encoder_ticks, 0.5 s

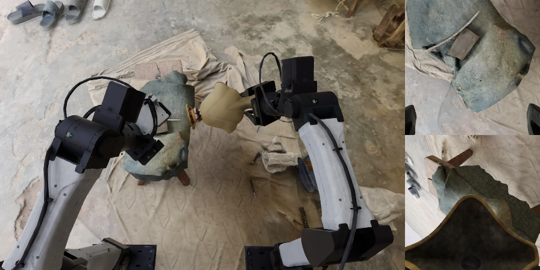R joints 7 97 102 -59 -25 78, 413 -127 468, 48 49 -72, -70 -28 -66, 53. L joints -22 85 104 -82 -9 25, 305 154 487, 47 -3 -88, -63 -71 -31, 92. Camera 56 -10 1031, 41 1 -91, 1 -100 0
2129,3150,3212,1380,1758,2934,53,1793,3017,3230,1115,1945,2329,92

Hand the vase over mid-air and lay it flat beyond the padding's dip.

2130,3221,3219,1321,1747,3017,32,1608,3253,3513,1027,1839,2557,91
